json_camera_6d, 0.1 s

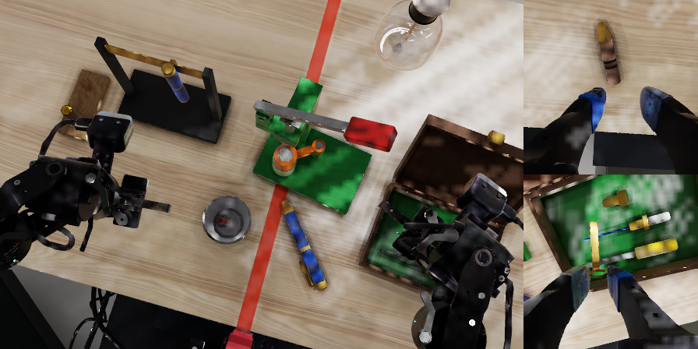R 211 91 741, 5 7 100, 78 63 -8, 14. L -188 33 749, 3 10 99, 98 18 -5, 29. Camera 818, 0 -22 -98
{"right": {"position": [0.211, 0.091, 0.741], "rotation": [0.629, -0.777, 0.019, 0.775, 0.626, -0.084], "gripper": 0.014}, "left": {"position": [-0.188, 0.033, 0.749], "rotation": [0.180, -0.979, 0.097, 0.983, 0.176, -0.046], "gripper": 0.029}}

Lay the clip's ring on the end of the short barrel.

{"right": {"position": [0.181, 0.090, 0.733], "rotation": [0.630, -0.774, 0.071, 0.775, 0.632, 0.013], "gripper": 0.000}, "left": {"position": [-0.184, 0.044, 0.746], "rotation": [0.250, -0.968, 0.022, 0.966, 0.248, -0.069], "gripper": 0.030}}
